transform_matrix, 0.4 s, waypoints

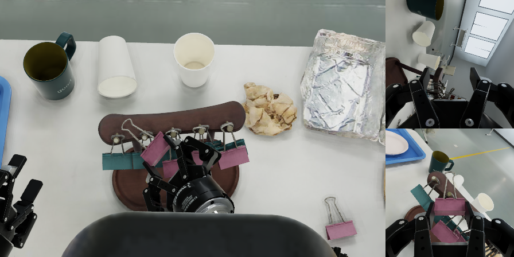R 352 45 219, 72 49 -49, 68 -61 40, 50. L 320 249 213, 92 -31 -22, 28 16 95, 67. Camera 48 -13 1149, 35 1 -94, 2 -100 0
right matrix: 0.104 0.684 0.722 0.352 0.624 -0.610 0.488 0.045 0.774 0.400 -0.490 0.219; gripper: 0.050
left matrix: 0.261 0.283 0.923 0.320 0.937 0.156 -0.313 0.249 -0.232 0.946 -0.224 0.213; gripper: 0.067

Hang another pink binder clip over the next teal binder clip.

right matrix: 0.102 0.685 0.721 0.358 0.624 -0.609 0.489 0.043 0.774 0.400 -0.490 0.204; gripper: 0.008
left matrix: 0.261 0.283 0.923 0.320 0.937 0.157 -0.313 0.249 -0.233 0.946 -0.224 0.213; gripper: 0.068
